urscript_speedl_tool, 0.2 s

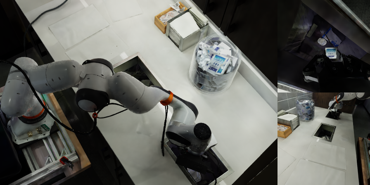R 245 1576 505, 0 100 1, -92 0 38, 49. Camera 1484, 0 88 48, 100 0 0

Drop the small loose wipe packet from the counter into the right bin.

speedl(in_tool([0.001, -0.001, -0.002, 0.00, 0.02, 0.00]), a=5)
rq_move(61)
